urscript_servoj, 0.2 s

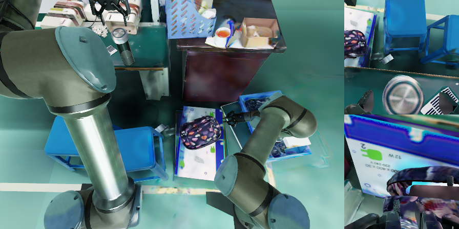R joints 49 14 57 -129 -50 -149, 587 -408 260, 10 75 -65, -98 -4 -19, 24. L joints -83 -128 -50 -102 92 2, 715 267 1035, -18 3 -98, -9 99 4, 88. Camera 71 7 1531, 40 1 -91, 1 -100 -1
servoj([0.8614, 0.2387, 0.9969, -2.2434, -0.8725, -2.6047]) # right
rq_move(186) # right
servoj([-1.4444, -2.2316, -0.8662, -1.7884, 1.6101, 0.0288]) # left
rq_move(0) # left

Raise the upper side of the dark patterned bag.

servoj([0.8505, 0.3473, 0.8507, -2.1384, -0.8329, -2.6452]) # right
rq_move(185) # right
